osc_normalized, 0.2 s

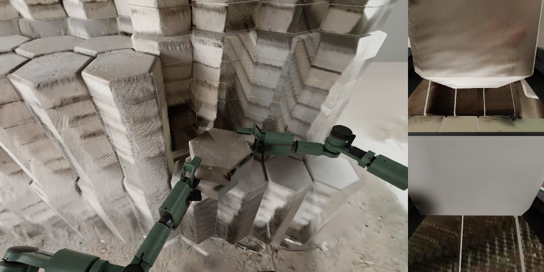R 643 -156 680, 26 96 -2, 2 2 100, 73. L 512 -8 681, 90 -44 -3, -3 0 -100, 73. Base. Head -4 42. Camera 103 -7 1181, 75 -4 -66, -5 -100 0

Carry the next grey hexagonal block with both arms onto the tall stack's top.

[0.000, 0.000, 0.085, 0.000, 0.000, 0.000, -0.61, 0.001, 0.000, 0.086, 0.000, 0.000, 0.000, -0.59, 0.000, 0.000, 0.000, 0.000, 0.000]
